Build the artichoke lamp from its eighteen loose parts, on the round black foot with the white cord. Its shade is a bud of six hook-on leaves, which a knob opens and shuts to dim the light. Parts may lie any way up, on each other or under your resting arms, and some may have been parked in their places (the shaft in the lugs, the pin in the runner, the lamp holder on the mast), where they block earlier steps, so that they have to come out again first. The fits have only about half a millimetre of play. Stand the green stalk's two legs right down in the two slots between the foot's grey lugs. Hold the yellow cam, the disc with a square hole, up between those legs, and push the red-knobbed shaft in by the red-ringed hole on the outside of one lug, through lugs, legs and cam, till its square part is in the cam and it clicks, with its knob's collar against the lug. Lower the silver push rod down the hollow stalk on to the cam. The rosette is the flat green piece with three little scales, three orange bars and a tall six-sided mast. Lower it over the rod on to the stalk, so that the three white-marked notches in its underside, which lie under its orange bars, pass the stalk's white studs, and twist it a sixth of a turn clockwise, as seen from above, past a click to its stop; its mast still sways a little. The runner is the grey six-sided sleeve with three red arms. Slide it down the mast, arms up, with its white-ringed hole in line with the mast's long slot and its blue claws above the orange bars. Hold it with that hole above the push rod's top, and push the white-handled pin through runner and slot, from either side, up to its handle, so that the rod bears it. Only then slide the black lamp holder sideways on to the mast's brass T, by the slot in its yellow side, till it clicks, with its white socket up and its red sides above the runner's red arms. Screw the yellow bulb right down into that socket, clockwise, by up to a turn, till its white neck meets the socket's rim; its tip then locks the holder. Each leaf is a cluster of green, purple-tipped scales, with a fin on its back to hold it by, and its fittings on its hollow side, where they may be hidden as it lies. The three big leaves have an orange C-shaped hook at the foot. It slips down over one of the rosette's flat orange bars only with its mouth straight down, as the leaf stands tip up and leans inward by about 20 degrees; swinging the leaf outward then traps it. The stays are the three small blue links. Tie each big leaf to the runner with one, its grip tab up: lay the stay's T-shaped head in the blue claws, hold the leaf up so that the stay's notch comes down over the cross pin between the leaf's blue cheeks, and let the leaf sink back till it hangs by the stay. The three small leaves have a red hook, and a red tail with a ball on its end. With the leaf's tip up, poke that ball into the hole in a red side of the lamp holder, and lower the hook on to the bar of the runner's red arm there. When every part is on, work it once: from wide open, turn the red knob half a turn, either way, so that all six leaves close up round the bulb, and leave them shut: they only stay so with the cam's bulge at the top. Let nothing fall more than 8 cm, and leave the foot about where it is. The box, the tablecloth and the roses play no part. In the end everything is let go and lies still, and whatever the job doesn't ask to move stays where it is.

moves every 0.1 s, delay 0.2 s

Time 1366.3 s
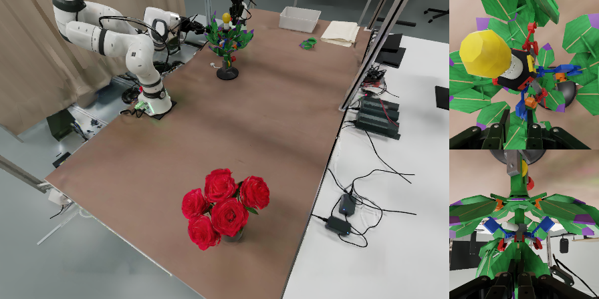C553 R480640576591535522477499597008e328594509 L518641593489586451450538578024e509553738

hold
hold
hold
hold
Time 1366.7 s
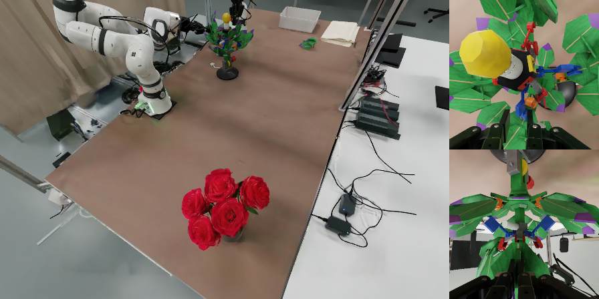C553 R480640576591534523476499597008e328595509 L518641593489586451450538578024e509553738

hold
hold
R500502499
R500502499
